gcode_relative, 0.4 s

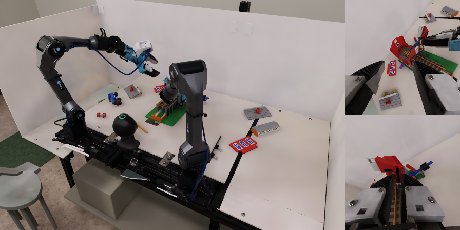R 395 -45 274, 93 18 -33, -1 -86 -50, 16. L 385 110 352, 66 -46 -59, -72 -59 -35, 69. Camera -543 -509 840, 71 40 -57, 49 -87 0

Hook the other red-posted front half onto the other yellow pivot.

T1 G91 G1 X-2.0 Y1.3 Z-10.2 A-0.1 B0.0 C0.0 S0.0
T2 G91 G1 X0.0 Y0.0 Z0.0 A0.0 B0.0 C0.0 S70.2
